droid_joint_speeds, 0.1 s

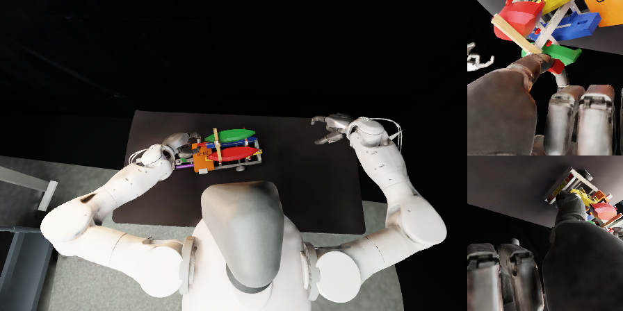R joints 101 -67 -13 81 -87 22 16, 517 -300 222, -6 37 -93, -100 -9 3, 76, tips -53 -55 196, -51 -146 200, -20 -80 98, 0 -81 92, 18 -88 81. L joints 106 -77 -33 113 -64 -9 -11, 448 202 207, 12 -63 -77, 98 22 -3, 12, tips -38 86 187, -37 110 192, -16 79 100, 3 80 94, 21 85 83. Camera 67 45 1156, 34 1 -94, 4 -100 0

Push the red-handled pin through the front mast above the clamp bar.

[0.00, 0.00, 0.00, 0.00, 0.00, 0.00, 0.00, 0.16, 0.000, 0.000, 0.000, 0.000, 0.000, 0.000, 0.000, 0.000, 0.000, 0.000, 0.000, 0.000, 0.000, 0.000, 0.000, -0.02, 0.08, 0.01, 0.02, 0.02, -0.07, -0.04, 1.00, 0.000, 0.000, 0.000, 0.000, 0.000, 0.000, 0.000, 0.000, 0.000, 0.000, 0.000, 0.000, 0.000, 0.000, 0.000]
